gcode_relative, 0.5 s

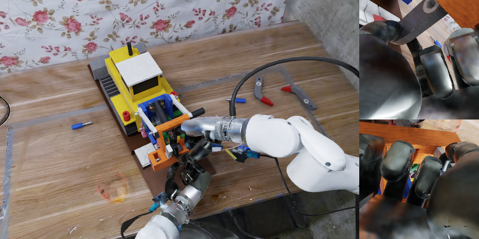R 397 4 225, -9 80 -59, -98 2 18, 0, tips 56 -150 234, 55 -157 234, 48 -134 149, 70 -130 139, 78 -143 115. L 435 -22 100, 97 2 -24, 4 -100 5, 10, tips -21 146 234, -23 164 234, -7 147 143, 14 148 139, 24 161 123. Camera 64 92 893, 54 -16 -83, -29 -96 0

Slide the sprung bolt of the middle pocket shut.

T1 G91 G1 X0.3 Y0.1 Z0.4 A0.1 B-0.2 C0.1 S0.5
T2 G91 G1 X0.3 Y-0.3 Z-0.4 A0.0 B0.0 C0.0 S0.0
